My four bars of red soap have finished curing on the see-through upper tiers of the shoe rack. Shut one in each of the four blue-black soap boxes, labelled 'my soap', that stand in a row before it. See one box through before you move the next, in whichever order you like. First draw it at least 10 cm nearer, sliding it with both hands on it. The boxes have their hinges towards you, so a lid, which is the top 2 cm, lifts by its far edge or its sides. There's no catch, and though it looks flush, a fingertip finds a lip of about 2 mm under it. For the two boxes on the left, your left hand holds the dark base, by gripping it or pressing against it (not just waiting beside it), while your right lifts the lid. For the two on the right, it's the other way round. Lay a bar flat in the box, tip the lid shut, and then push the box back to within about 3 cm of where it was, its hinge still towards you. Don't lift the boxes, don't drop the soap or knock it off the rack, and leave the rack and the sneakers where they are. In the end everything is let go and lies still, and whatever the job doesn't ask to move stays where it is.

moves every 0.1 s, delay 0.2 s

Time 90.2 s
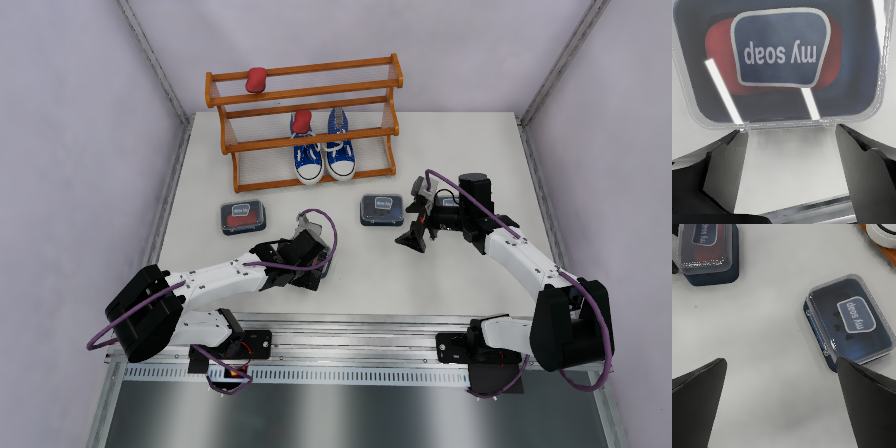C562 R539707362416543532538505592094 L474736339513588547595501470074

R536495507496498503500 L511485558513471497500
R535495508497498504500 L510484561513475497500
R535495508497498504500 L509483563513479498500
R534496509497499504500 L506483563513487499500
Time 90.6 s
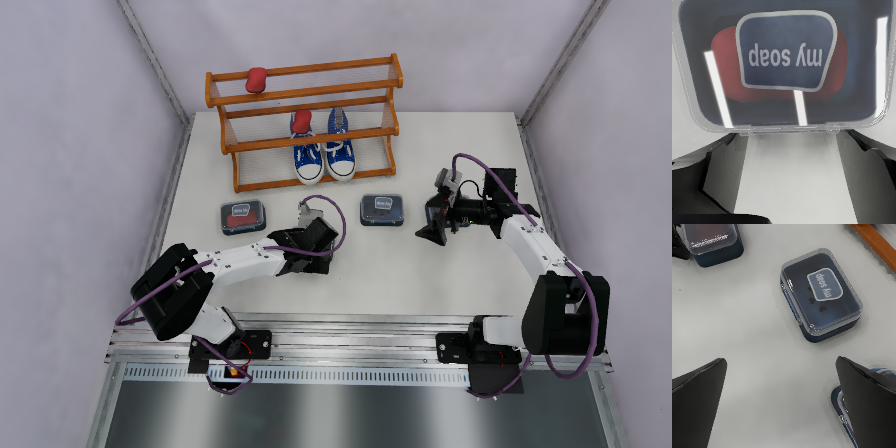C562 R553707366417544534542508591094 L477736351502585552600503492074

R534498509497499504500 L504483563513493500500
R533500509498500505476 L503483554512497499500
R534502510498500505476 L504484546510501498500
R533504511498500505470 L496484520507498501500
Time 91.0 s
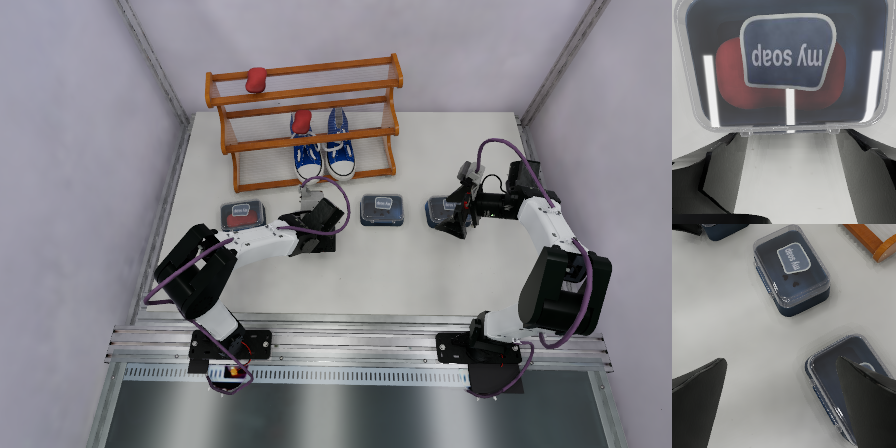C562 R566708370418544537545510589088 L479736365498582557600501502074

R533505514498501505486 L489485497504495504500
R532508514499501506476 L497476485501503503500
R531510514499502506485 L503466479500510502500
R530513515499502506473 L515457487504517497500
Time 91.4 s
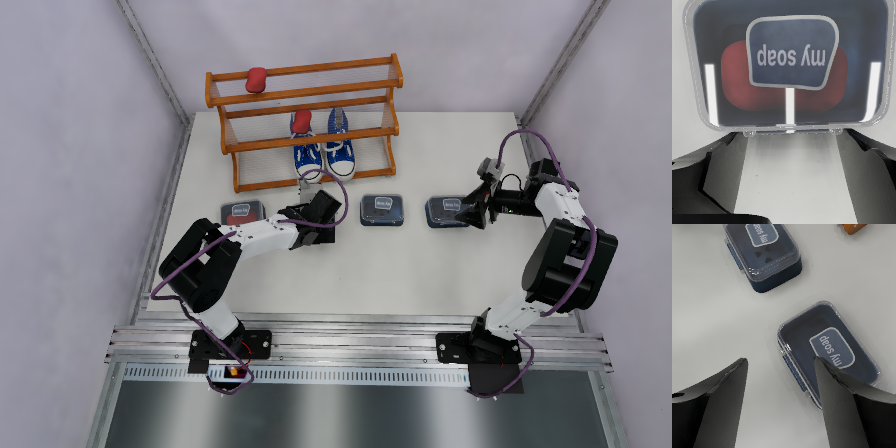C562 R579712375420545539548512587054 L478735367496581559600503503074

R529514516499502506483 L524454498508522494500
R518508512499501505488 L520465503507518495500
R518509511499501505482 L528471509508518495500
R518511512499502505483 L538473513509519494500
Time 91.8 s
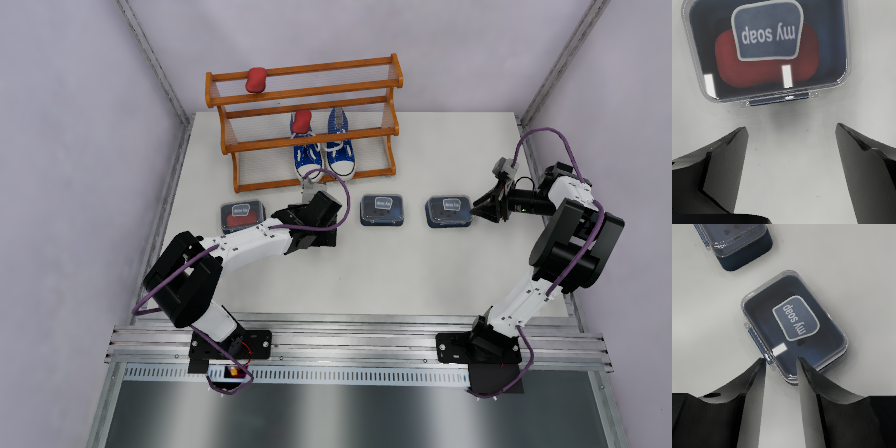C562 R590718380421545541551513585028 L482726364508579561599499488074

R522514514499503505476 L550472516510521493500
R522518512498505505488 L558471519511522492500
R513511508499503505494 L561476519511523493500
R506502507500501504500 L560480516510523493500
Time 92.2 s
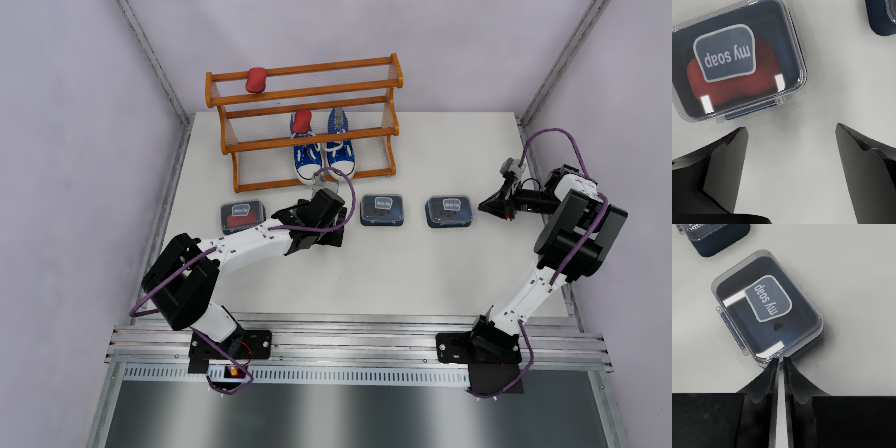C562 R596724382421544543554515583000 L492723366521576562596496471074

R501496506501500503500 L559480515510523494500
R500495505501500503500 L560479515510523493500
R499496504501500504500 L560477515510523493500
R499496503500500504500 L560478514510523493500
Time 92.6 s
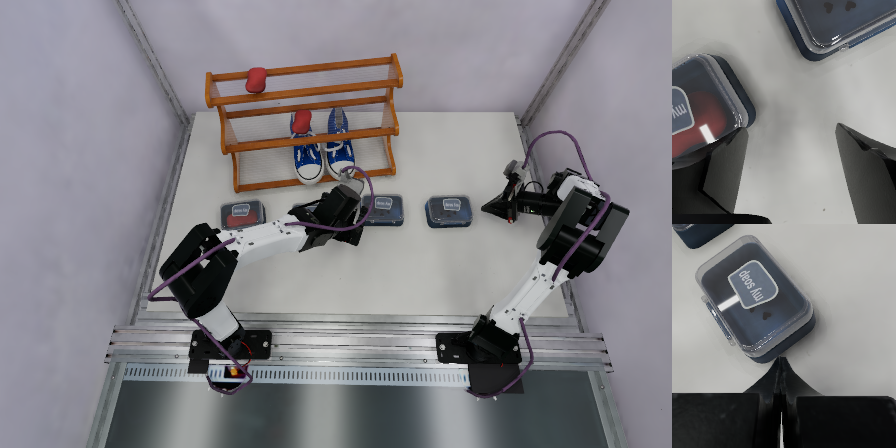C562 R598725383422544544554515582000 L506723368536572559588495453074

R499497503500500504500 L559479513509523493500
R498498501499501504500 L559480512509523493500
R498499499499501503500 L558481512509524492521
R498499499 L558481511510524492521
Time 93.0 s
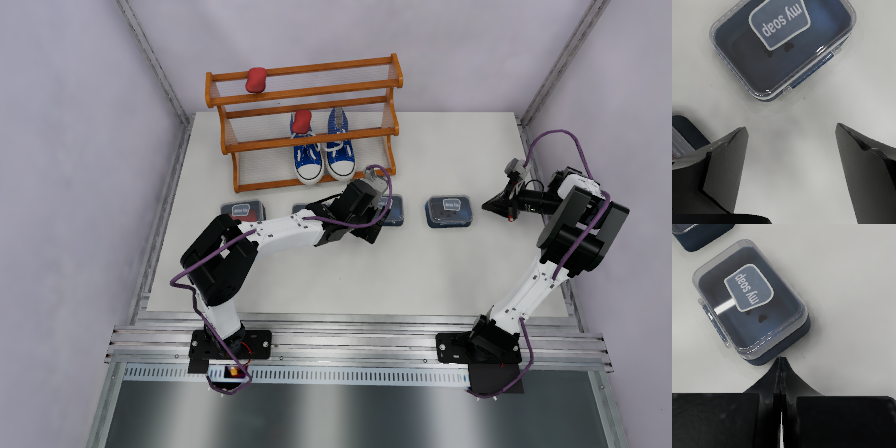C562 R598724384421543544554515583000 L521722371550569553577494436074

R499499498 L558482511510524492515
R499500498 L559483511510524492500
R500501498 L559484511510525492500
R500501498 L557486511509525492500
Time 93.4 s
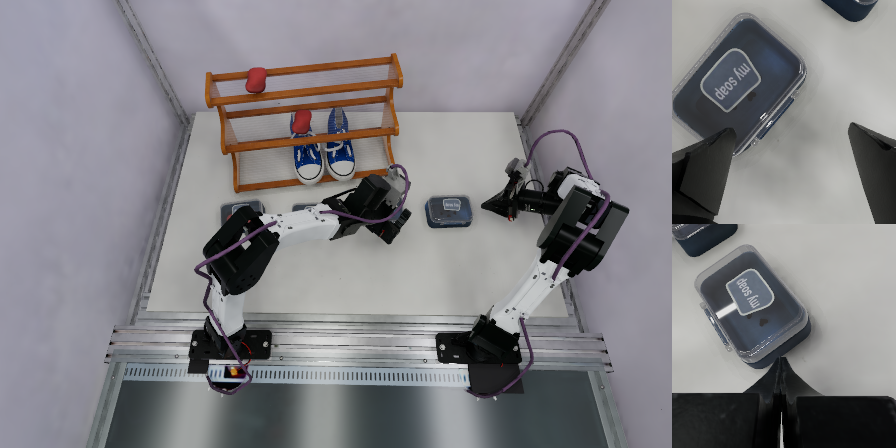C562 R597724384420541544554515583000 L534723373562565545562494422094

R500501498 L553488510509524492500
R499501498 L548491508508523493500
R499501498 L537493506506519495500
R499501498 L530497505504517497500
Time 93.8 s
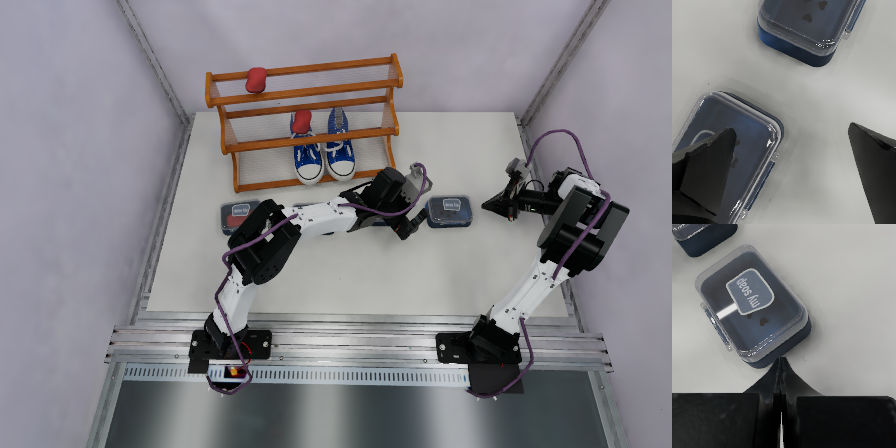C562 R598724384420541545554516582000 L548724377573559535546496411094

L523500503502516498500
L518501503501514499500
L515494503502511498500
L513486505503509498500
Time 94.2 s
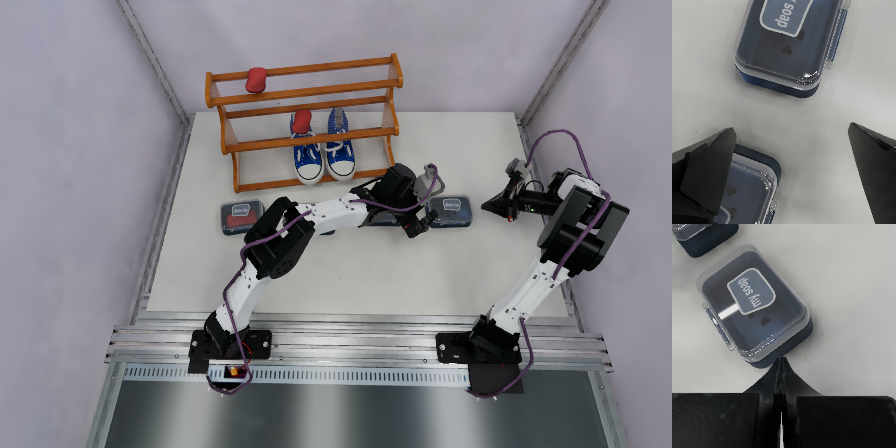C562 R597724384420541544554517582000 L556727377578558525533497406094

L511481507503506497500
L511479508504505497500
L510480509503505497500
L508483509503504497500
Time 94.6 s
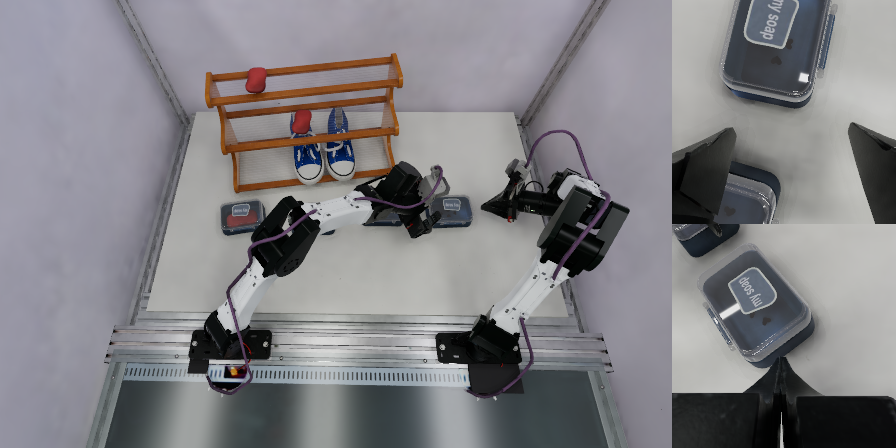C562 R597724384420541544554517582000 L559726378579557521528497404094

L506486507502504498500
L503489506502503498500
L503489506502502498500
L503488507502502498500
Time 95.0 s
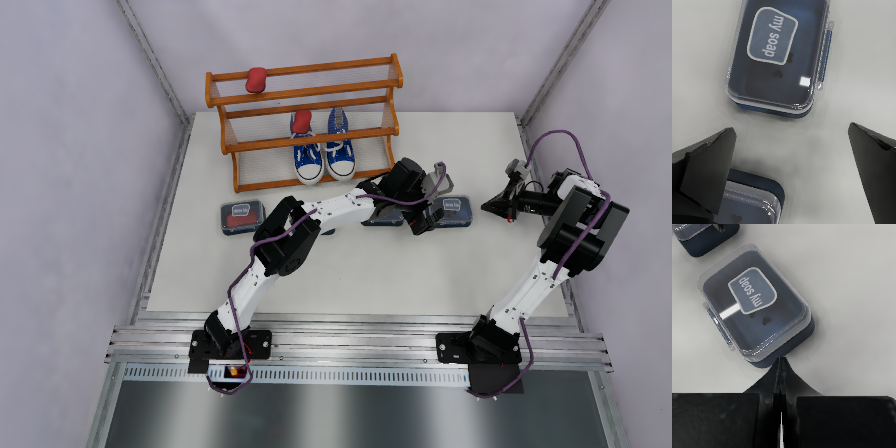C562 R597724384420541544554517582000 L560725378580557520526498403094

L503488507502502498500
L503488507502502498500
L502489506502501498500
L500493504
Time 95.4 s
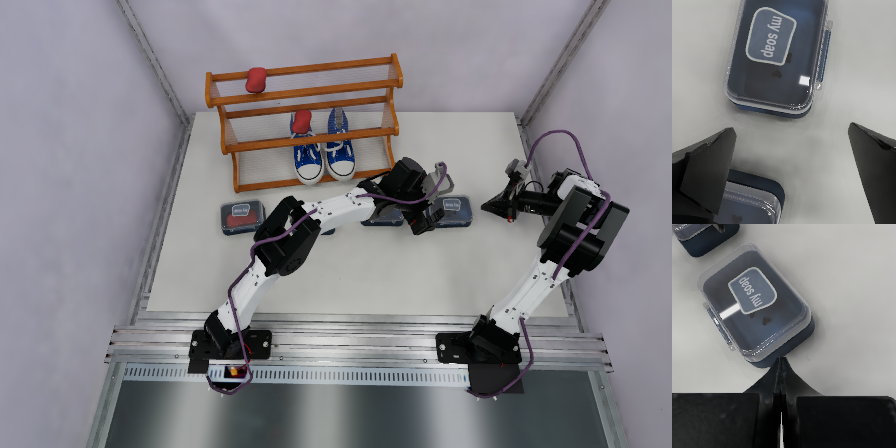C562 R597724384420541544554517582000 L561724379580556519524498403094

L499497502
L500498500
L501498500
L501498500
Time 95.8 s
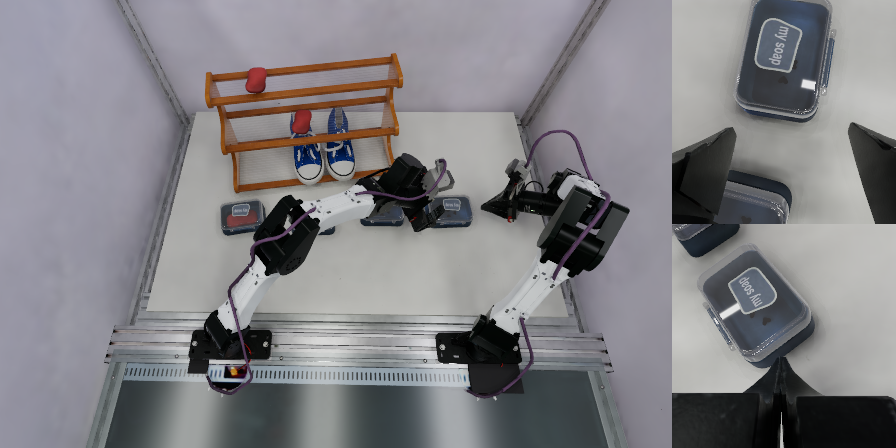C562 R597724384420541544554517582000 L561723380581555519524499403094

L501498500
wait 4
R500504503501499499500 L503500504501499498500
R500509505 L506501509502498497500
R498513506 L506505511503497497500
R497517505 L506509513502497497500
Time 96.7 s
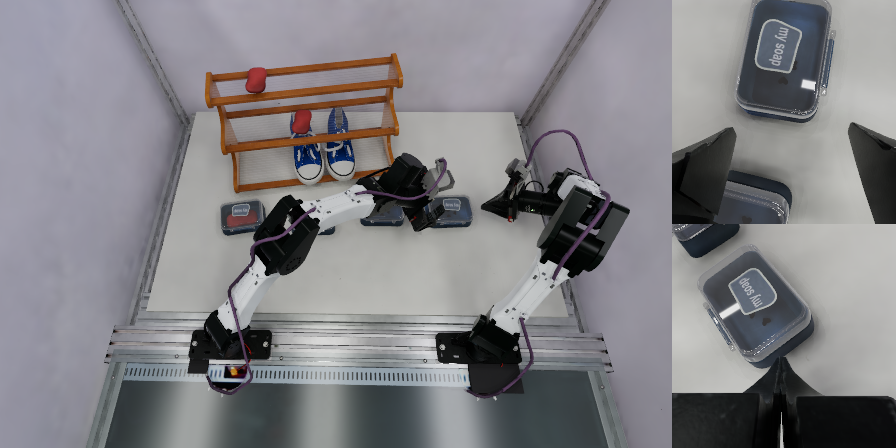C562 R597724384420541544554516582000 L561722380581555520524499403094

R494522503498499501500 L506514511502496498500
R491526501496499502500 L507516511502496498500
R492523501495498502500 L505511510502496498500
R492525500495499503500 L502510508500498500500
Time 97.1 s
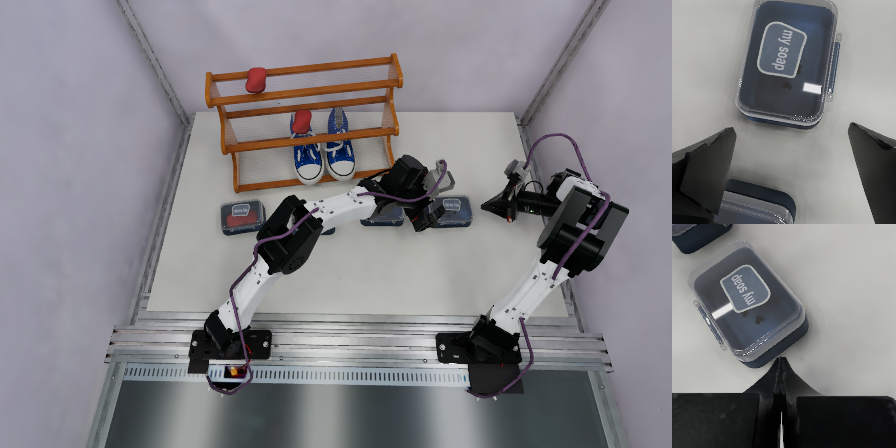C562 R597726385421541546555513583000 L563726382582554521524500403094

R493525499495499503500 L500508506499499501500
R493523499495499503500 L499508505498499501500
R492523499495499503500 L497509504498500502500
R491523500496499503500 L497510503497501502500
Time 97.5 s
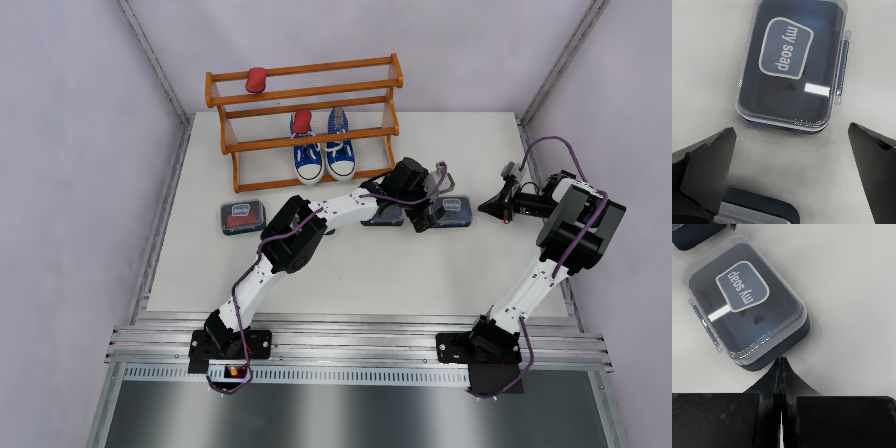C562 R597729385421541545555514583000 L564728383582553521525501403094

R492521499496499502500 L498509502498501502500
R495517501497499502500 L498506503
R499513502498499501500 L498504504
R500512502 L499503505
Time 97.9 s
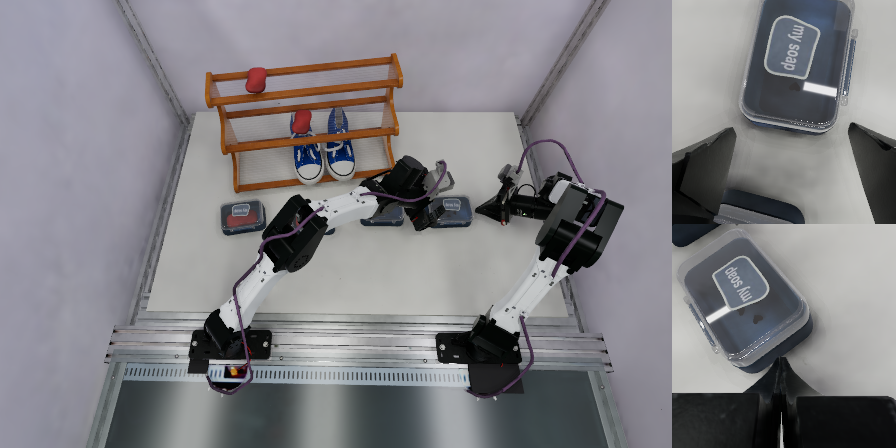C562 R596731385421541545554515583000 L563729384581555520525499403094

R500511502 L499504504
R500511502 L498506502
R500511502 L497508500
R500511503 L498508500
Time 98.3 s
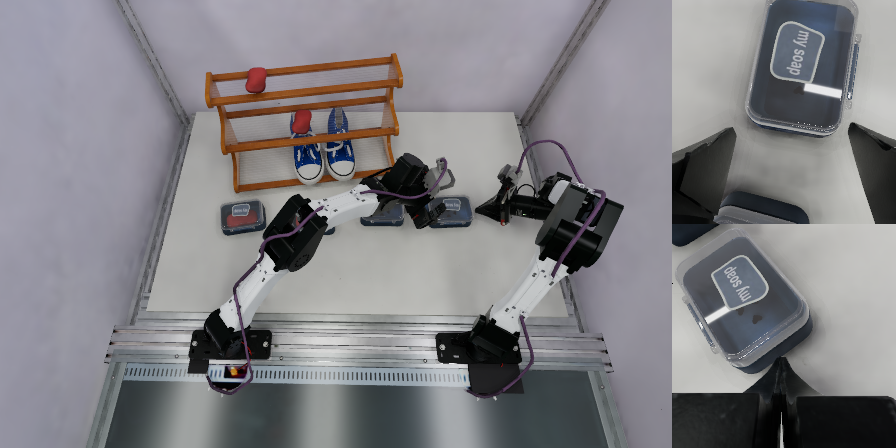C562 R596731385421541545554515583000 L564728385582554520524500403094

R500511503 L498507500
R500509503 L498507500
R500504503 L498504501
R500499503
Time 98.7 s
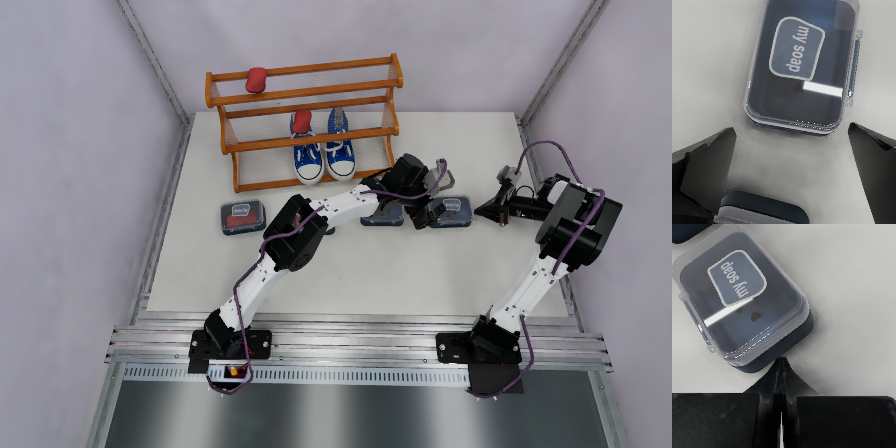C562 R596734385420541544554518582000 L563729385581555519524499403094

R500498502
hold
hold
hold
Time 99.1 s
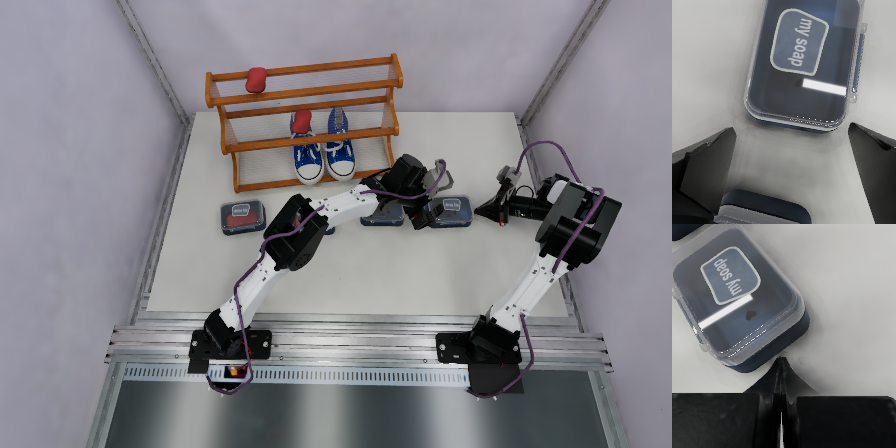C562 R596734386420541544554516583000 L563730385581556519524499403094

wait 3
L501500499500502499500
L502502498499503500500
L502502499499504500500
L503503501500504500500
L501504500499504501500
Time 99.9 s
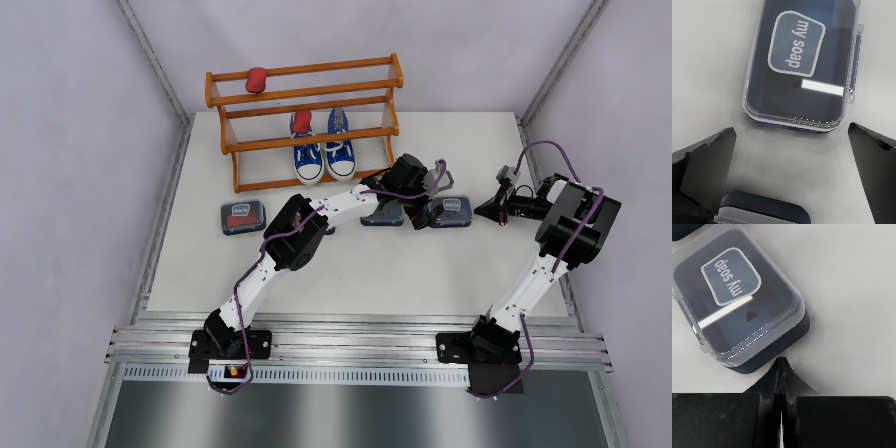C562 R596734386420541543553516583000 L564729385582555518522499402094

L501505500499504501500
L501505500499504501500
L502505499499505501500
L502505499499505501500
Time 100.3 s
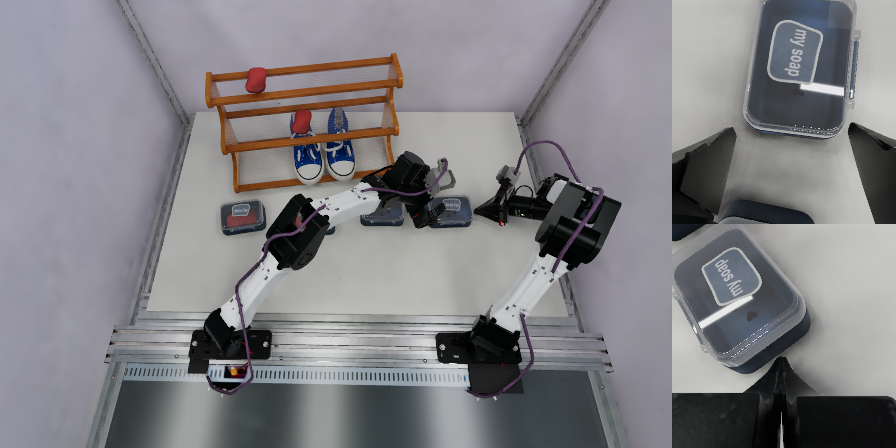C562 R596734386420541543553517583000 L565729385582555515519499402094

L502505498499505501500
L501505498498505502500
L501505497498505502500
L502505498498505502500
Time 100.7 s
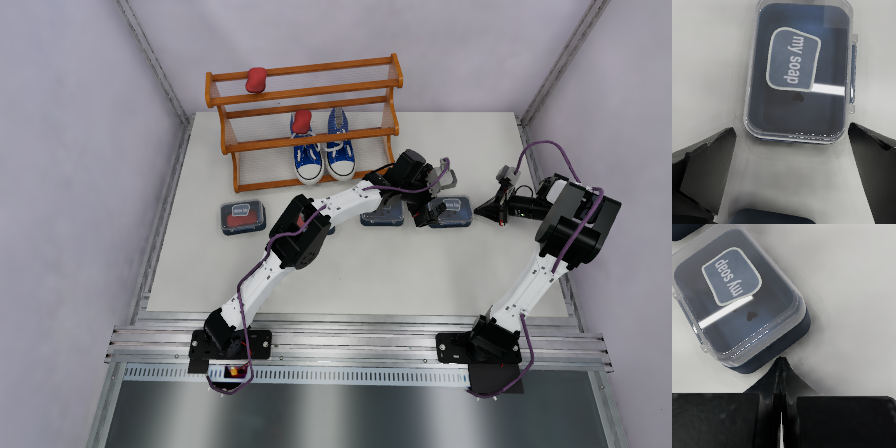C562 R596734386420541543553517583000 L566729386583555511514499401094

L501506497498505502500
L501506497498504502500
L500506497498504501500
L500505497499504501500
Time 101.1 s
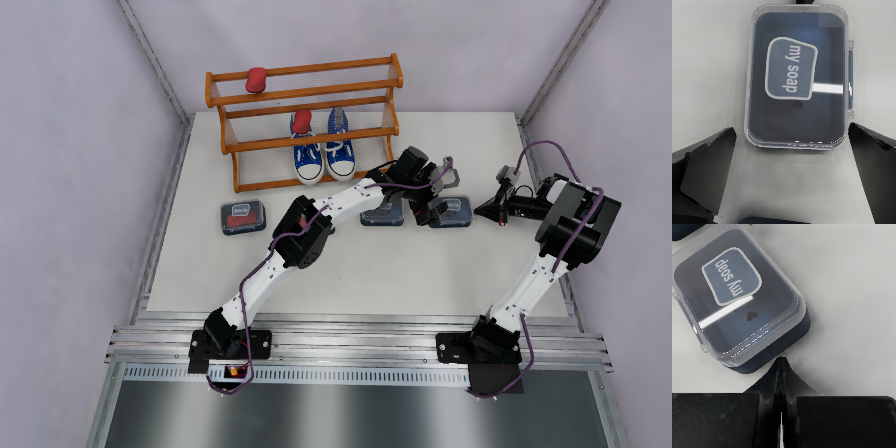C562 R596734386420541543553517583000 L568729386583555508510499400094

L500504497499504501500
L501504498499504501500
L501504497498504501500
L502502498499503501500
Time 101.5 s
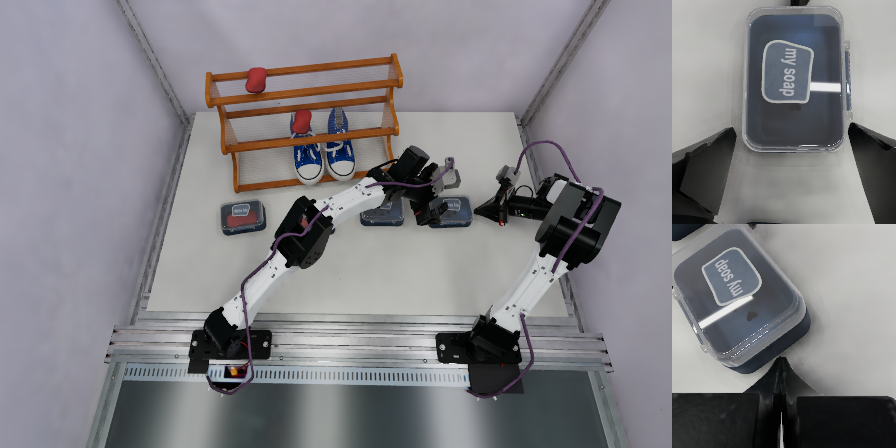C562 R596734386420541543553517583000 L569729386584555505507499400094

L502501499499503501500
L501502499
L500503498
L498505497
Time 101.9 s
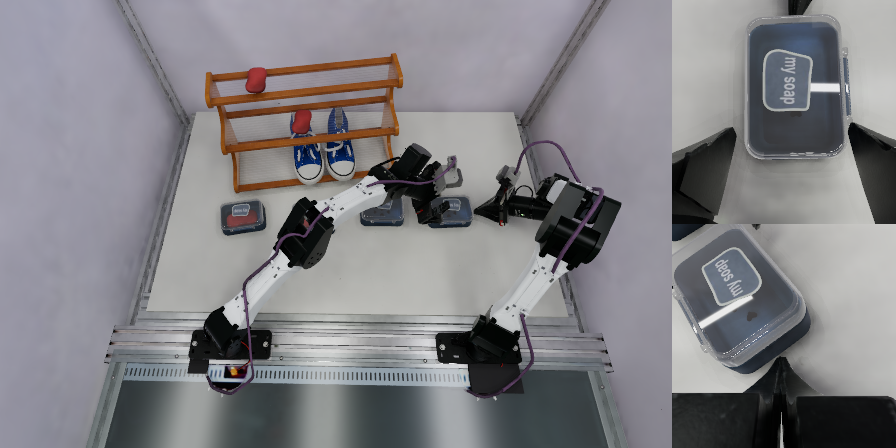C562 R596734386420541543553517583000 L571728386584554503504500400094

L498506497
L498505498
L499505498
L499504498
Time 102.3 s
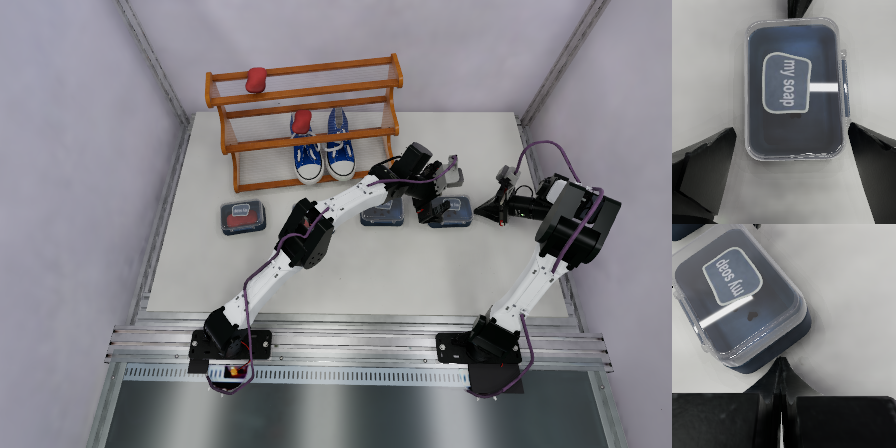C562 R596734386420541543553517583000 L570728386584554503503499400094

L499503499
hold
hold
hold
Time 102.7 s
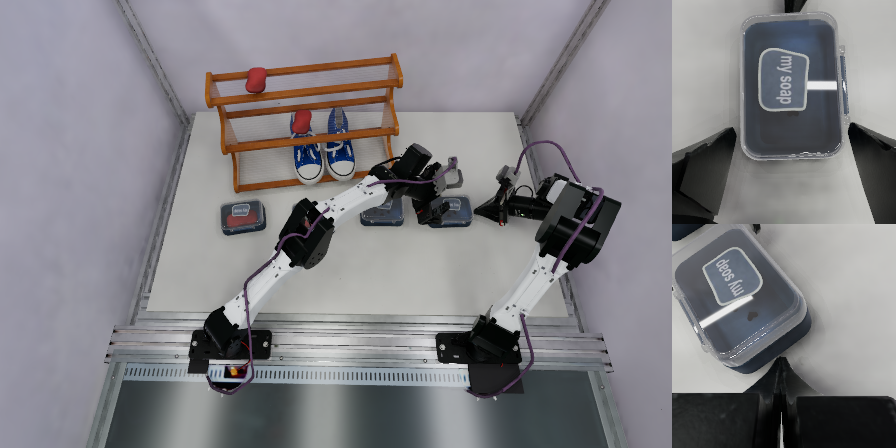C562 R596734386420541543553517583000 L570729385583555502503498400094

R497499503502500499500 L500501500500500500476
R495498506504501498500 L500502499500500500476
R491497505504501498500 L500502499500500500482
R488494503503501499500 L500502499500500500487
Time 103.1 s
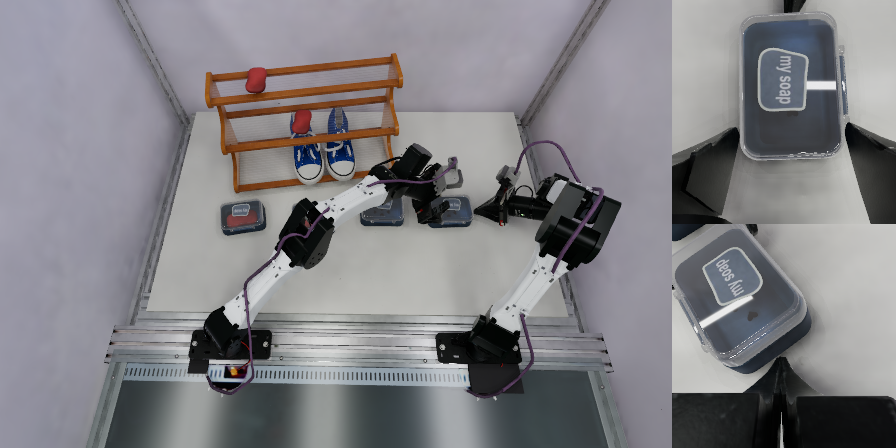C562 R596734386420541544554516583000 L570729385583555501503498400084

R492492498504502499500 L503494492502502497487
R496491493504503498500 L507486484504504495487
R498495480504504499500 L506486474504506495490
R498496469503506500500 L505486466504506496490
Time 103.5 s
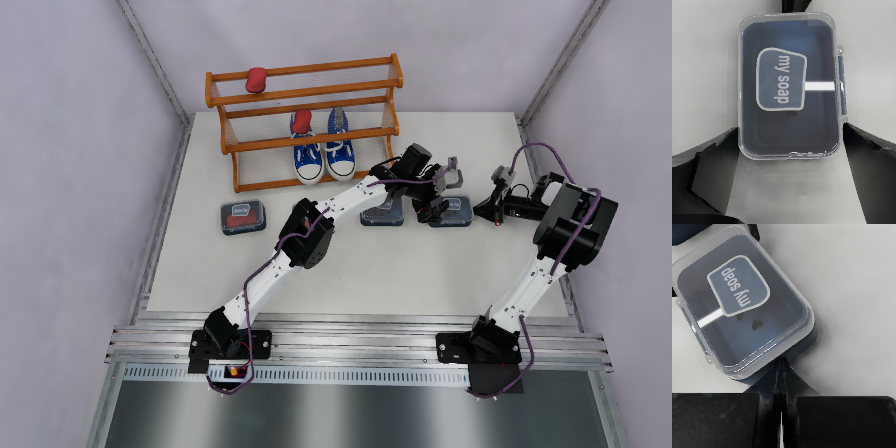C562 R593734386421542545555513583000 L570729385584554501502499400084

R497498459502506500500 L503489457503507497490
R497499456503506500500 L503491449503508498490
R496499457503506500500 L503491446502509499490
R495499457503505500500 L502492445502509499490
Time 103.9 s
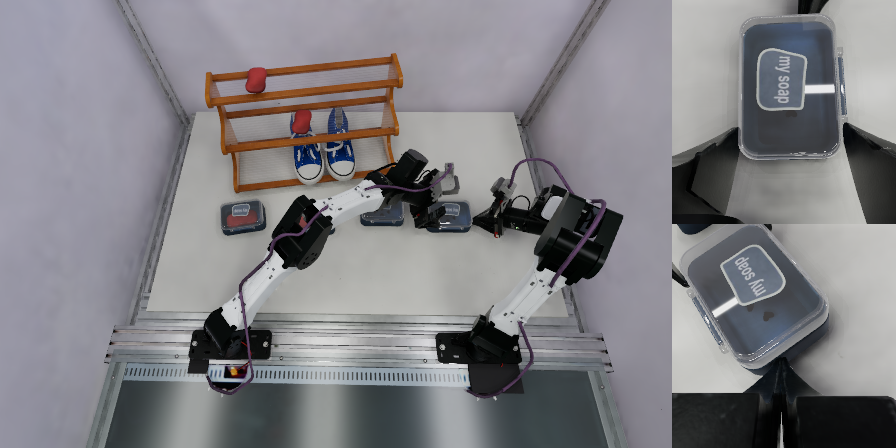C562 R591734374424543549559513580000 L568729378585552498498500400084

R493500457502505501500 L501493445501509500490
R491501456499505502500 L500493444501509500490
R489502455499505503500 L499494447502508500490
R488503454498504503500 L498495449503508500490
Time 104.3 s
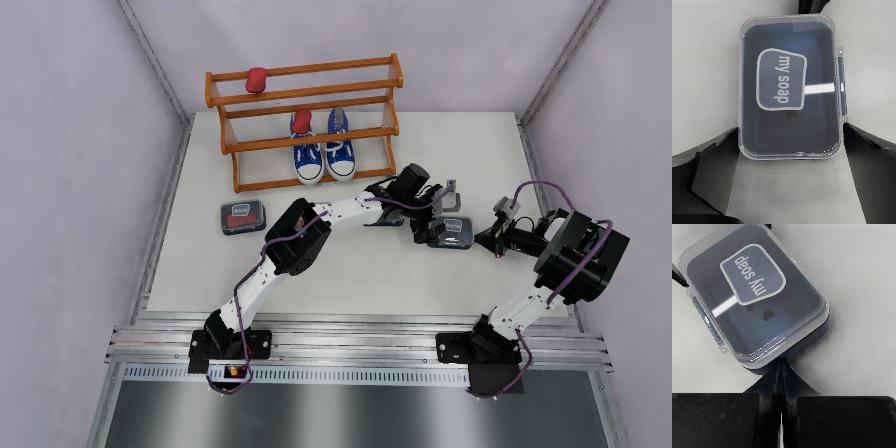C562 R590734361428543554564512576000 L568729366585552493491501400084

R489503465498503503500 L499490466511504500490
R491503476498502503500 L500485483519500499490
R493503486498501502500 L501481491526498498490
R494504490498500502500 L501477494530497497490
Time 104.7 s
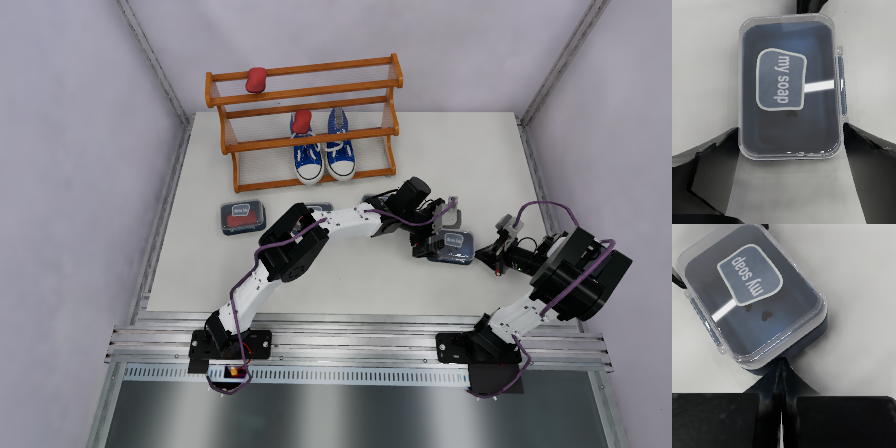C562 R589734352431542558568512572000 L567729357585552492487506401084

R493503491497500503500 L500475493532497496490
R493503491497500503500 L500474492534497495490
R493503491497500503500 L499473492534497494490
R494503491497501503500 L498472491535497494490
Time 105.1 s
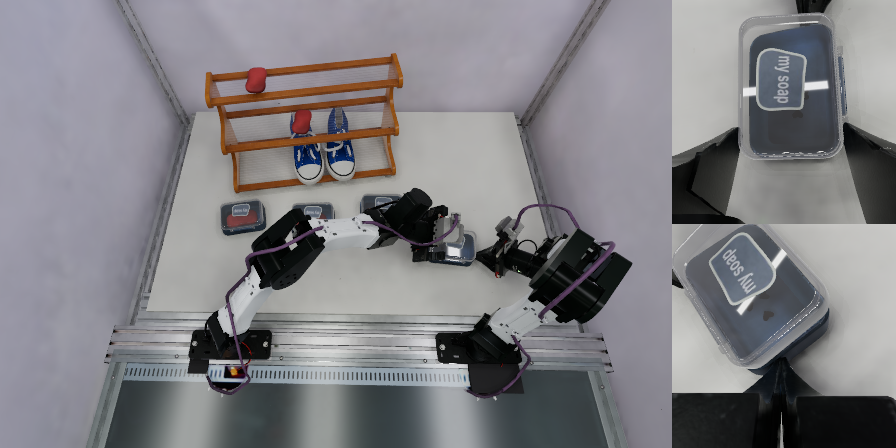C562 R589734351431543558568511573000 L567726356586550506488531406084

R494503492497500503500 L498471491534497493490
R494503492497500503500 L497470490534497493490
R496503495497500502500 L497470490534496493490
R498503497497500502500 L496470489534496492490
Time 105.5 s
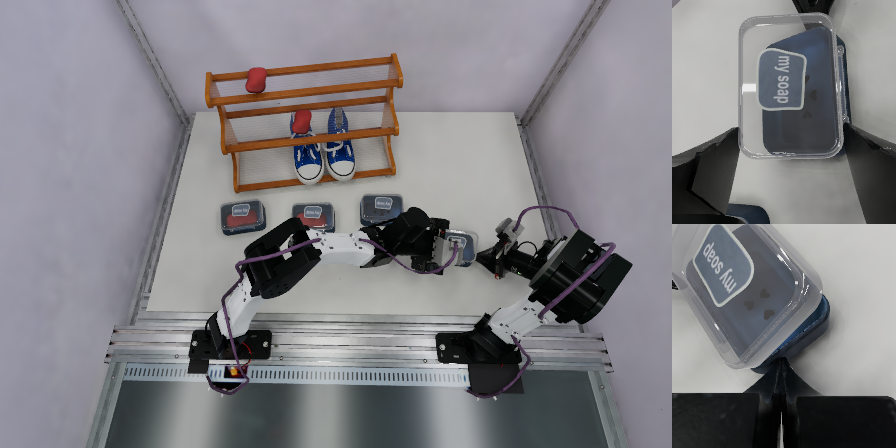C562 R589734350431542559568512572000 L566723353588544519490557419084

R500503498497500501500 L496476488533497493490
R502503499497500501500 L495481487532497493490
R504503501 L494484487532497494490
R507503503 L494486486532497494490
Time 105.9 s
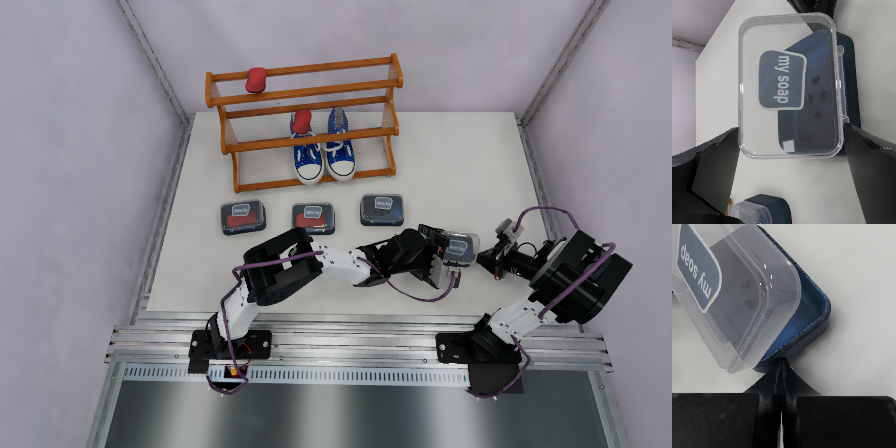C562 R588734350430542558568513572000 L565721350589533530492578438084

R510502505 L494487485532497493490
R512502507 L494487485532497492490
R513503504500499496500 L493488485531497492490
R515503502500498495500 L493488484531497492490
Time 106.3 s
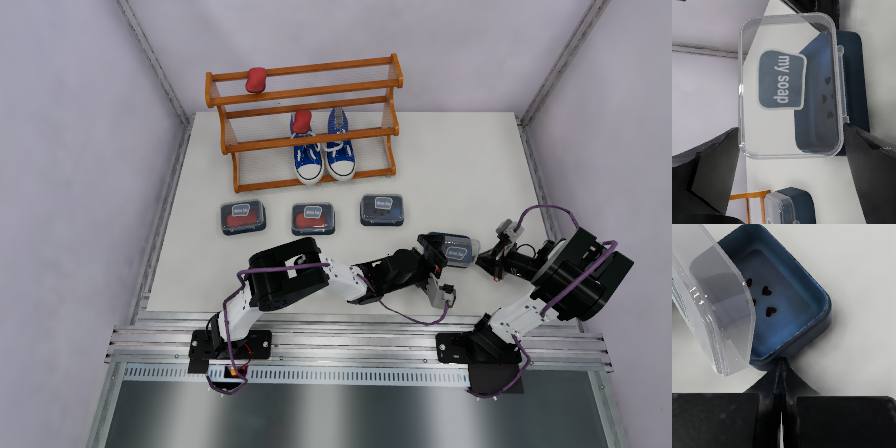C562 R588735349429541557567518572000 L564720346590521538494593463084

R514503503501498495500 L493488487523497493490
R514500507503499496500 L495491490516498495490
R514499510504500496500 L497493492510499497490
R514498511505500497500 L498496492508500497490
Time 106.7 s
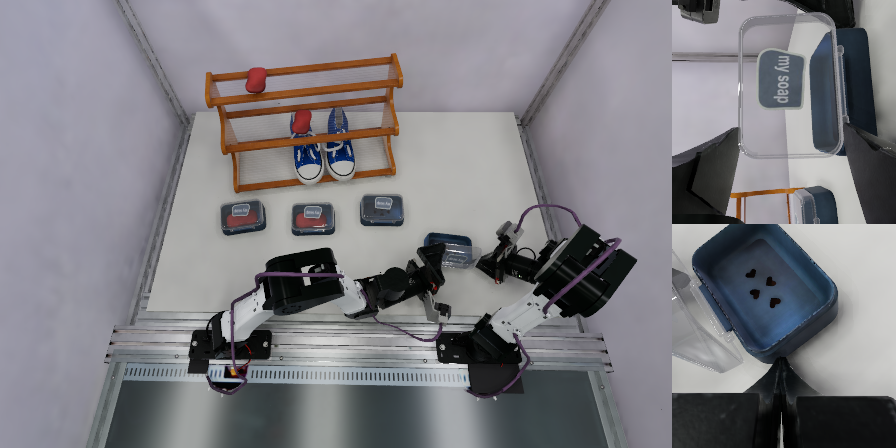C562 R588736347428543554566520572000 L564720342591509541497599486084

R515498512505501497500 L500498491507501498490
R515498512505501498500 L500501491506501498490
R513498511505501498500 L501502490505501499490
R510498510505501498500 L501502491503501499490
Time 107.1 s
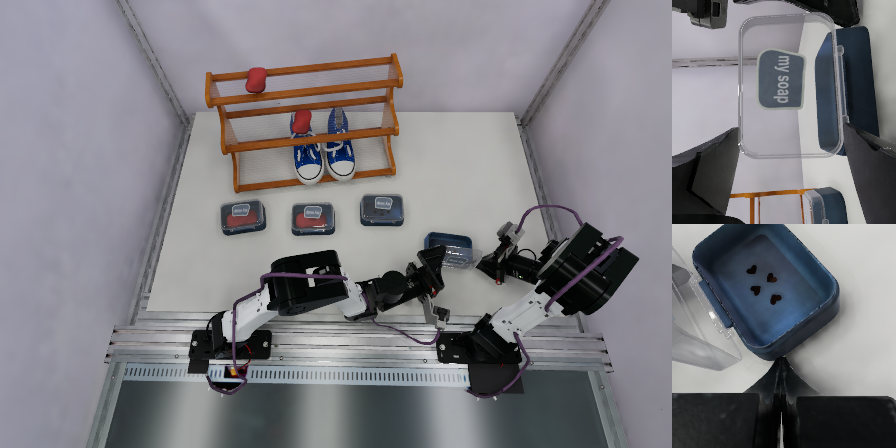C562 R589736347428543555566520572000 L564720342591506540497600493084

R510498510505501498500 L501501491
R509498509505501498500 L500502492
R507498508504501498500 L500502492
R504498506503501499500 L500502492
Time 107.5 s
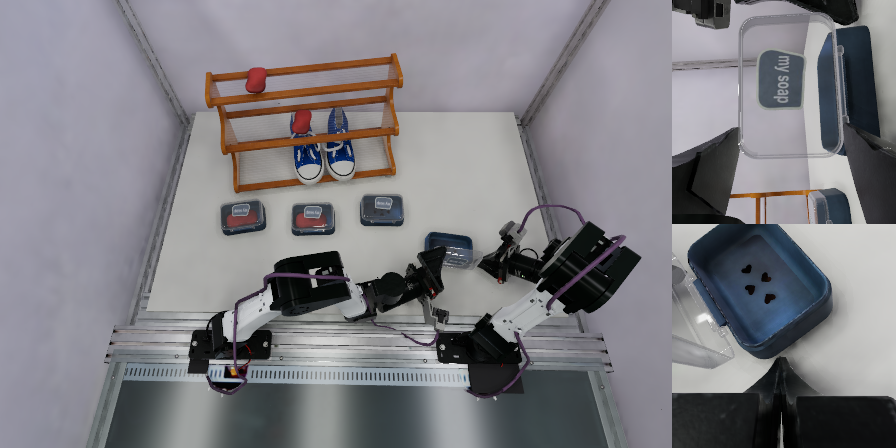C562 R591736348428542555567519572000 L564720342591504540497600496084

R501498504 L500502492
R500498503 L500502493
R500498502 L499502494
R499498501 L498501498
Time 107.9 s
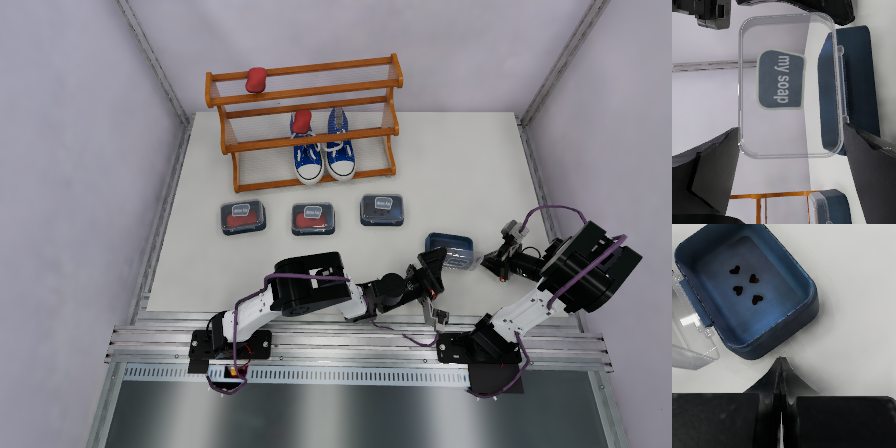C562 R592736349429542557567516572000 L564720340592504539498600496084

L497501501
L497501503
L497501503
L498501502
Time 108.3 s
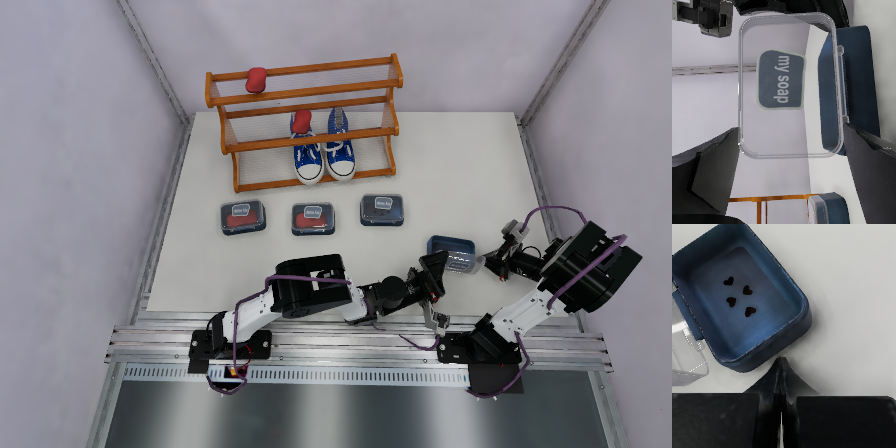C562 R592736350429541557567516572000 L565720339592503538498600496084

L498501502
L498501502
L498501502
L499501502
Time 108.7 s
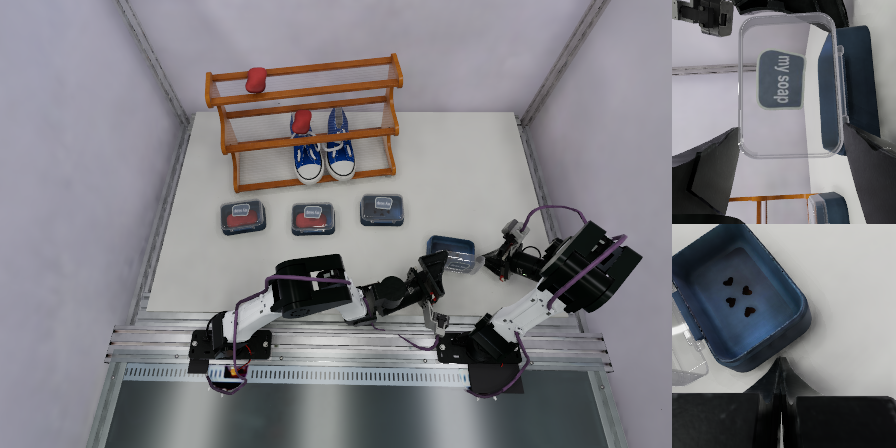C562 R592736349429541557568516572000 L565720339592503538498600496084

hold
hold
R501493497500499500500 L498496497500499499514
R502486494499498500500 L495492494500498498512
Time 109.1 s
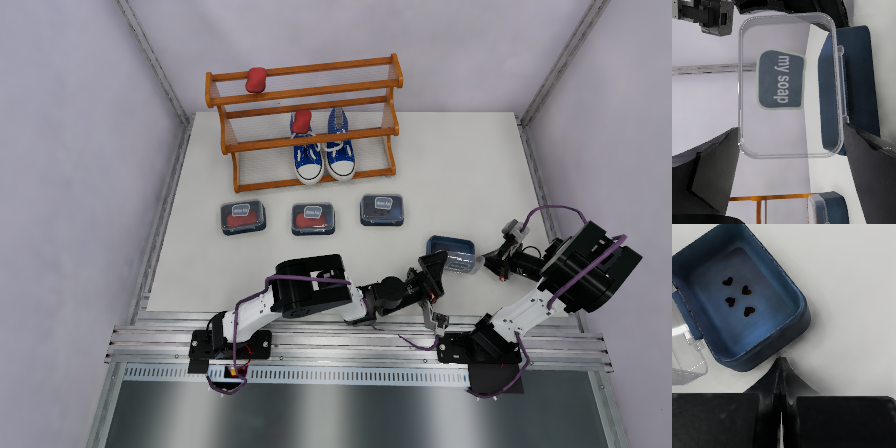C562 R592736349429541557568516572000 L564720339592503539498600496084

R503476494 L485486488500497498511
R502469495499499500500 L479477482500498497500
R501472496499499500500 L471485481494499503500
R500477497499499500500 L468494486489500508500
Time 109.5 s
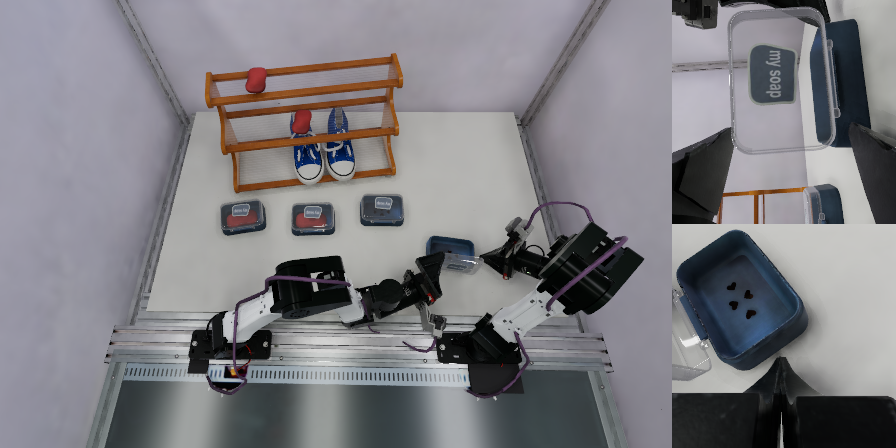C562 R593731350429541557567516572000 L561722336591506540496600495095

R500488497 L465494497484501511500
R499495496 L462495503480502513500
R499499496 L464485510477499508500
R500500497 L466477518476496503500
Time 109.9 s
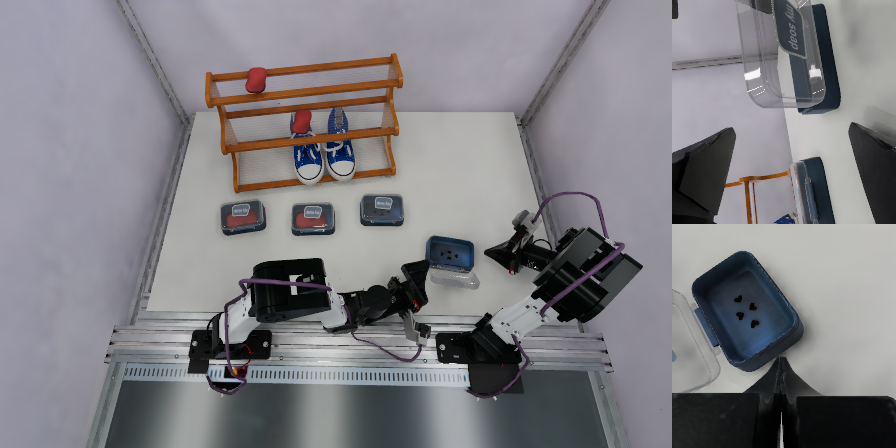C562 R594725350429541557567516572000 L549723333590522538483597484095

R500500497 L471471523481491493500
R500500498 L474472522486489486500
R501500498 L483483514491492488500
L482480517493490486500
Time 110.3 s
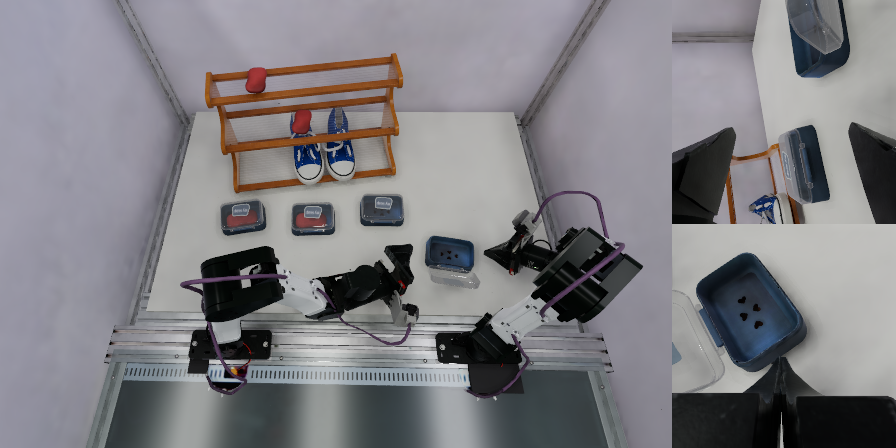C562 R593725350429541557567517572000 L539715340587527541487593465095

L480466524494486481500
L473458532493483478500
L469453537493482476500
L467455537492482476500
